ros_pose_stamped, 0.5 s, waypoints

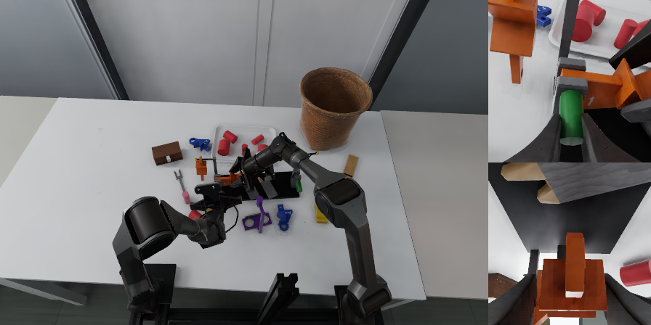R 373 75 74, -8 67 -74, -99 -13 -1, 52. L 318 127 72, 87 5 -50, 13 -98 13, 18. Camera -141 24 937, 56 2 -83, 6 -100 2
right_pose: {position: {x: 0.3730, y: 0.0753, z: 0.0743}, orientation: {x: -0.704, y: 0.612, z: 0.266, w: 0.241}}
right_gripper: {position: 0.0519}
left_pose: {position: {x: 0.3182, y: 0.1271, z: 0.0716}, orientation: {x: 0.860, y: 0.091, z: 0.501, w: 0.024}}
left_gripper: {position: 0.0177}

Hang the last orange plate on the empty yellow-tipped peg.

right_pose: {position: {x: 0.3733, y: 0.0751, z: 0.0741}, orientation: {x: -0.703, y: 0.616, z: 0.266, w: 0.238}}
right_gripper: {position: 0.0000}
left_pose: {position: {x: 0.3181, y: 0.1270, z: 0.0716}, orientation: {x: 0.861, y: 0.090, z: 0.500, w: 0.024}}
left_gripper: {position: 0.0155}
